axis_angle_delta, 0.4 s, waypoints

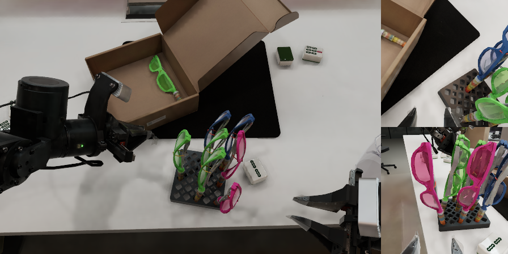R 217 -170 105, 32 94 -10, 95 -32 2, 28. L 361 88 99, 39 -73 -56, -68 -64 37, 22. Camera 72 3 603, 51 -1 -86, -1 -100 0

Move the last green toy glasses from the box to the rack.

right rotation: 0.00 0.63 -0.77 0.1; gripper: 2.8
left position: 7.6 -1.5 1.3; rotation: 0.25 0.80 0.55 28.4; gripper: 2.1
